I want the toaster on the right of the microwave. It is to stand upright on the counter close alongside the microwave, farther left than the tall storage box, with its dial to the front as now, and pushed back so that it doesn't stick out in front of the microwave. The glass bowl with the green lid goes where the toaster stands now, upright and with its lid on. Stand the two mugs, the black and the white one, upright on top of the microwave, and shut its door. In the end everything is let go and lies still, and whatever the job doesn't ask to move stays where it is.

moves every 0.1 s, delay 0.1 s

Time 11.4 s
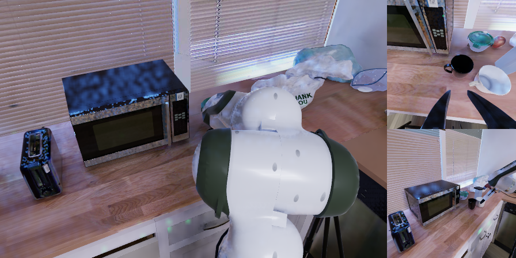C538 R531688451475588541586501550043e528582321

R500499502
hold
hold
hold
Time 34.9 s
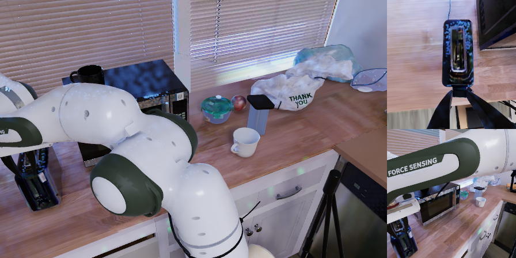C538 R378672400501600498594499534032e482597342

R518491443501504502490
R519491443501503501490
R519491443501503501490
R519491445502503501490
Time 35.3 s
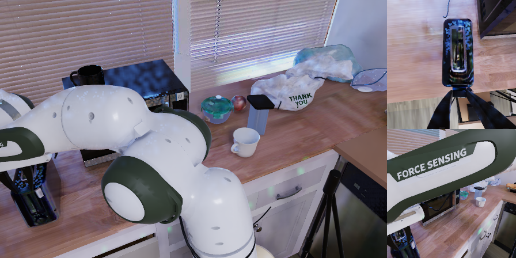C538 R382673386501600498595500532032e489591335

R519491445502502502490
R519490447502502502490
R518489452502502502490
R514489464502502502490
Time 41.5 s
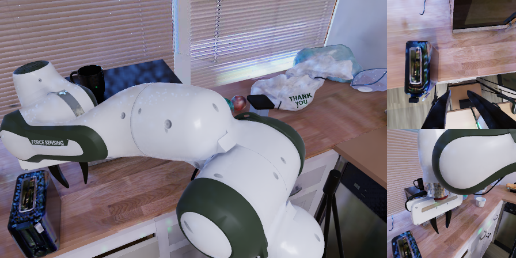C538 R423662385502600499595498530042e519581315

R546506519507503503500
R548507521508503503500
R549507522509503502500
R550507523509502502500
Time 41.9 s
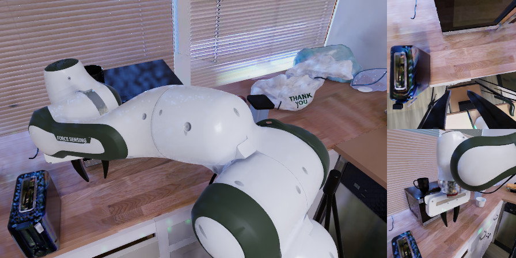C538 R435664392500600502596500526042e525581312

R550507523509502502500
R549507523509502502500
R548507523510502502500
R548507522510502501500
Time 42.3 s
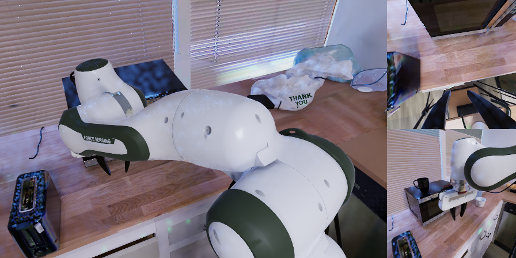C538 R448665400499600506597500524042e530581308

R547507521510502501500
R548507521509503501500
R548506521509503501500e511504475
R547506521509502501500e509504476
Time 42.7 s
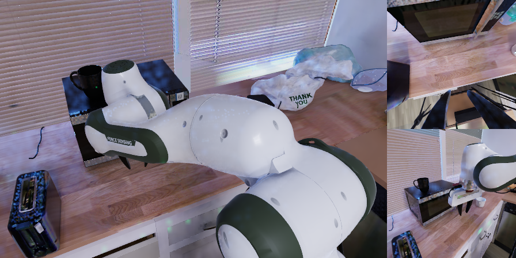C538 R460667407498599511598499521042e533582304

R547506522510502501500
R547506522510502501500
R547506521509502501500
R547505520509502501500
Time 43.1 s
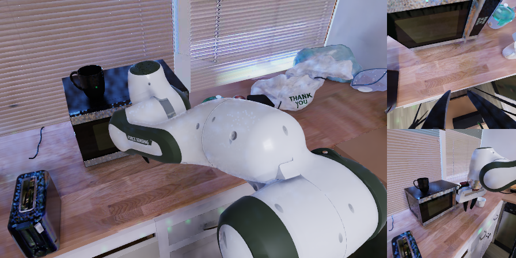C538 R473669415497599517598499518042e534582302

R546505520509502500500
R545505520509502500500
R545505519509502500500
R545505520509502500500
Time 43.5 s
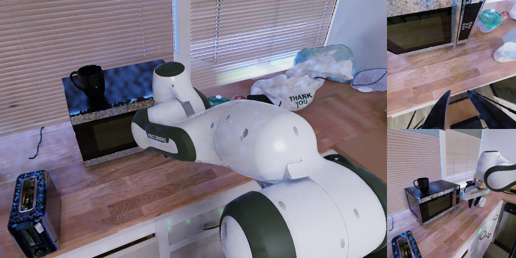C538 R486671423497598522599499515042e535583301

R544505520509502500500
R544505520509502500500
R543506521509502500500
R542507521508502500500
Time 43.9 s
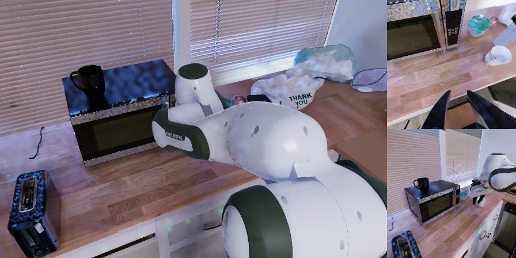C538 R499672430497596527599500512042e536583301

R542508523508502500500
R542508524508502499500
R542508525508502499500
R542508525507502499500
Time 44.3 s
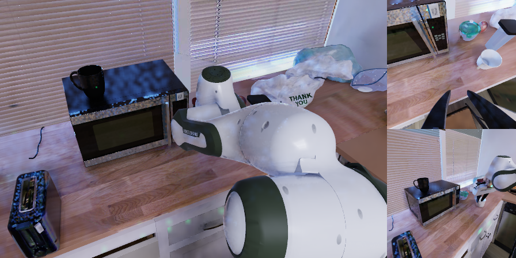C538 R512673437496594533600501510042e537583302

R543507526507502499500
R542506527507503499500
R542505529507503499500
R542505529507503499500
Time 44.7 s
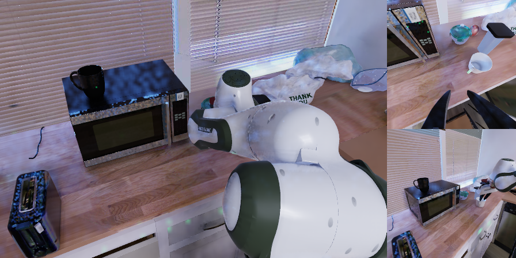C538 R525675444497593538600501507042e537582306

R541505529507503499500
R540505529507503500500
R538505530507503501500
R537504530507503502500
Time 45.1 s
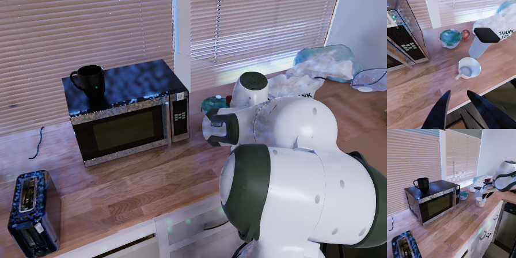C538 R539677451499590543600499504042e536582312

R535507531506502502500
R535509532506502501500
R533510532505502500500
R532515533504502500500
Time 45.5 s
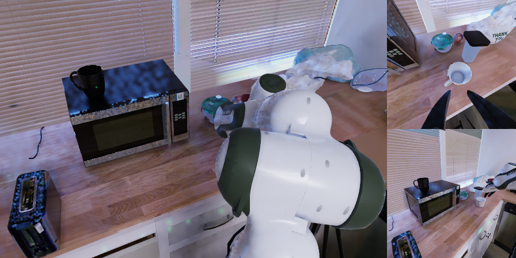C538 R551679458498589546600501503042e535582321

R529517532503502499500
R526517530503502498500
R523516526503502497500
R517511520502502497500
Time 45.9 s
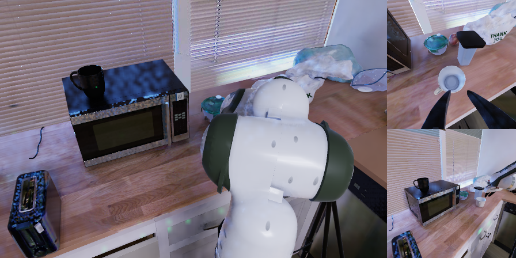C538 R559684466496588548600503503042e530584332

R515510516502502498500
R513508513
R513507510
R514507507
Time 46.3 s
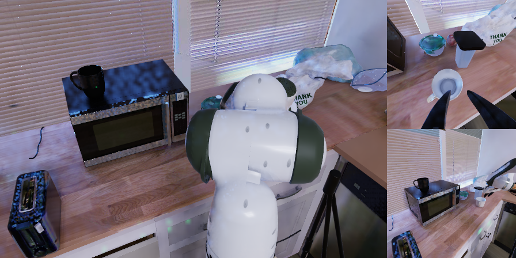C538 R562687471498587549600501503042e524586340

R513507506
R510506504
R509506504
R509506505
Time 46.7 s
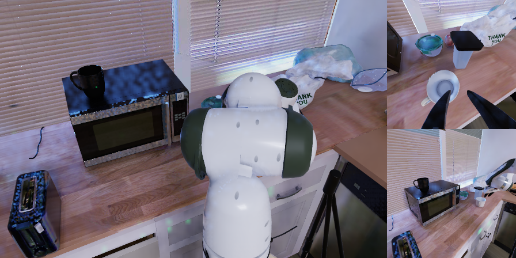C538 R564688472499587549600500502042e522587343

R508506504
R507505503
R505505502
R504504501
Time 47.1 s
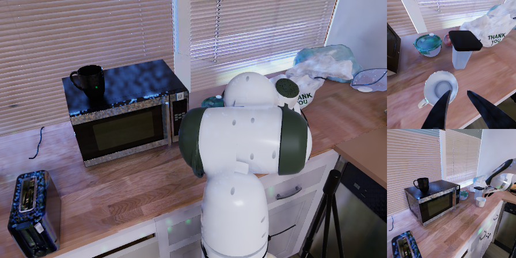C538 R566689474499587549600499502042e521588345

R503503500
R503503500
R503502499
R504502499
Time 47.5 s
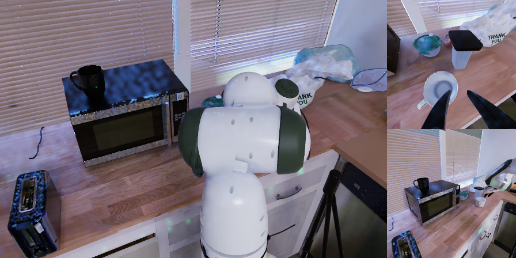C538 R566690474499587549600500502042e521588346

R503501499
hold
hold
hold
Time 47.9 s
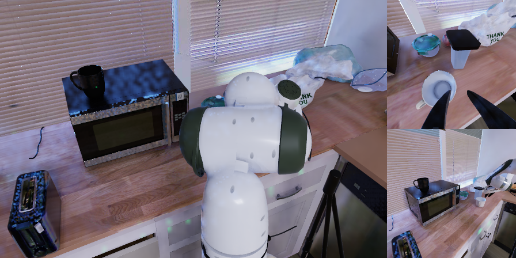C538 R567690474499587550600501501042e521588346

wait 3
R499504502
R499509504
R498517509
R500524513
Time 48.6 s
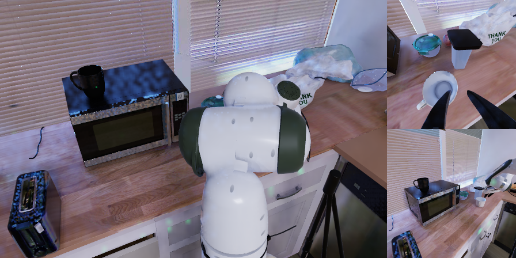C538 R566691474498587550600502501042e521589347

R502527515
R504528517
R505522515
R505515512
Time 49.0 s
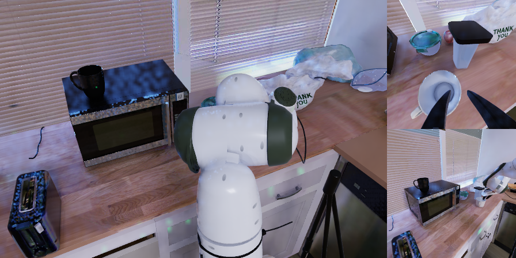C538 R565699477497587549600502501042e518592354

R505507508
R504500505
R503497502501500499494
R503495501501500499494
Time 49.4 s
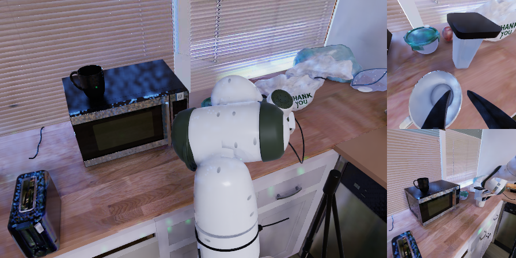C538 R565703480498587549600501501041e517595358

R502496500501500499488
R502497500501500499488
R502497499501500499488
R502497499501500500488
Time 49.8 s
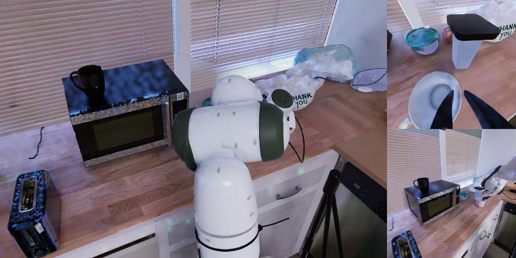C538 R566702480499587549600501501025e517595358

R501498499501501500488
R500498499501501500490
R500498499500501500492
R500499498500500500494
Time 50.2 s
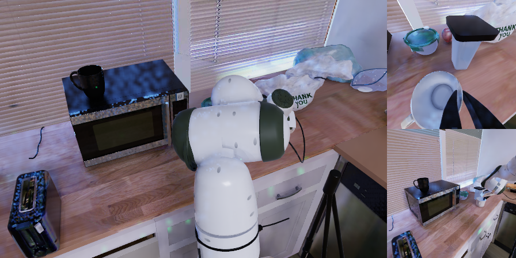C538 R566702480499587550600500501010e517595358

R499500498500500500495
R500502497500500500495
R500500497499500500504
R500498497
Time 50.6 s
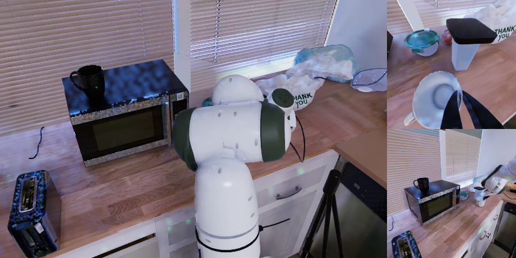C538 R566701481499586550600501501009e517595357

R499489497
R497481497
R488463498499499500500
R479447499499498501500
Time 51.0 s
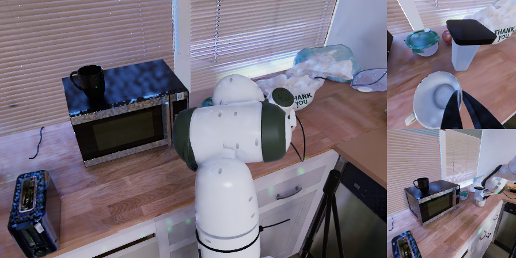C538 R566699481499587550600500502008e518594356

R466436500499497503500
R456431500499496505500
R452430499499495506500
R452431499499495506500
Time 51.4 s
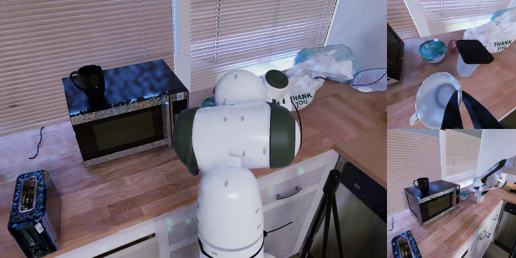C538 R558684483498587550600499505007e519590349

R455431499498496505500
R457431501498496505500
R459431502498497504500
R460432503498497503500
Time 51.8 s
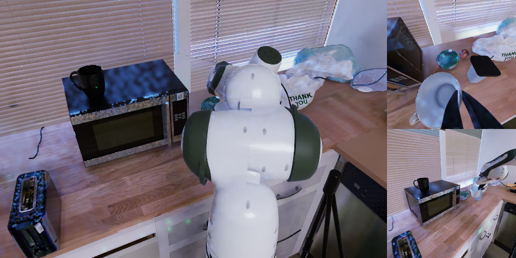C538 R543666483490586550599504512007e523585339

R459433503498497502500
R458433503498497502500
R458433504498497502500
R459432504497498501500
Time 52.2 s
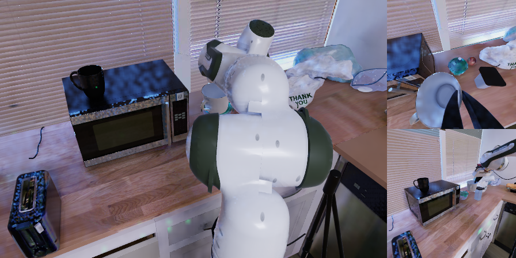C538 R530648484484586549598508517007e525584335

R459437506497498501500
R458442509497498500500
R459461515
R459478522498500499500
